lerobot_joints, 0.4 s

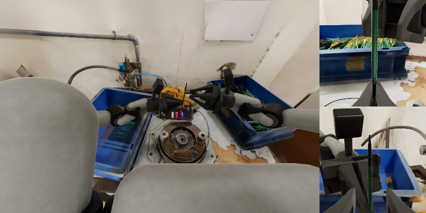R joints -40 82 -67 -125 57 -32 -36, 405 -63 272, 24 97 1, 97 -24 -1, 27. L joints -33 62 -62 -119 47 -22 -35, 410 -23 225, 11 -99 0, -99 -11 1, 3. Torso joints 679. Base. Camera 62 61 561, 70 0 -72, 0 -100 0
{"right_j1.pos": -39.6, "right_j2.pos": 81.9, "right_j3.pos": -67.1, "right_j4.pos": -125.0, "right_j5.pos": 57.2, "right_j6.pos": -32.3, "right_j7.pos": -36.3, "right_grip.pos": 30, "left_j1.pos": -33.2, "left_j2.pos": 62.2, "left_j3.pos": -62.0, "left_j4.pos": -118.5, "left_j5.pos": 47.5, "left_j6.pos": -22.3, "left_j7.pos": -34.6, "left_grip.pos": 3, "t1.pos": 679.1, "forward.pos": 0.0, "left.pos": 0.0, "turn_left.pos": 0.0}

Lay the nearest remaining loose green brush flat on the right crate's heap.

{"right_j1.pos": -39.6, "right_j2.pos": 79.6, "right_j3.pos": -67.1, "right_j4.pos": -125.2, "right_j5.pos": 56.2, "right_j6.pos": -30.5, "right_j7.pos": -34.2, "right_grip.pos": 31, "left_j1.pos": -33.2, "left_j2.pos": 62.2, "left_j3.pos": -62.0, "left_j4.pos": -118.5, "left_j5.pos": 47.5, "left_j6.pos": -22.3, "left_j7.pos": -34.6, "left_grip.pos": 0, "t1.pos": 679.1, "forward.pos": 0.0, "left.pos": 0.0, "turn_left.pos": 0.0}
